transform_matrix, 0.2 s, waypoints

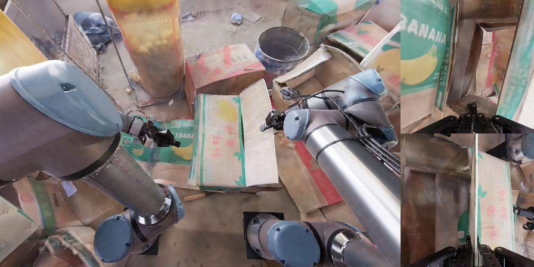R 374 -229 380, 1 58 -82, 3 82 58, 5. L 356 126 230, -20 -88 -44, 17 -47 86, 0. Camera 82 0 945, 42 3 -91, 3 -100 -1
right matrix: -0.999 0.030 0.011 0.374 0.031 0.817 0.575 -0.229 0.008 0.575 -0.818 0.380; gripper: 0.005
left matrix: 0.965 0.169 -0.200 0.356 -0.099 -0.473 -0.875 0.126 -0.243 0.865 -0.440 0.230; gripper: 0.000

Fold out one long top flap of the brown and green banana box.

right gripper: 0.000
left matrix: 0.974 0.143 -0.177 0.360 -0.087 -0.484 -0.871 0.110 -0.211 0.863 -0.459 0.212
